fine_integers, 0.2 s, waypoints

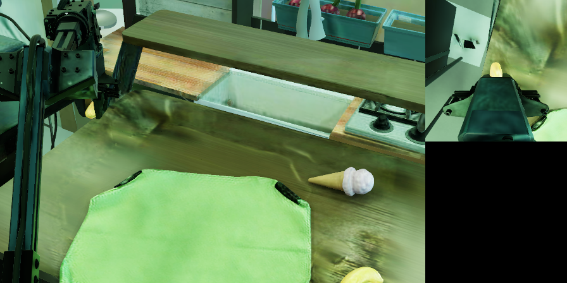R 411 264 42, 2 1 -100, 30 -95 0, 18. Camera -200 -296 515, 73 41 -55, 49 -87 0
41050,26395,4183,-30977,-4733,-376,1805

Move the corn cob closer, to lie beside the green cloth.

41017,26374,4424,-30986,-4607,-529,0
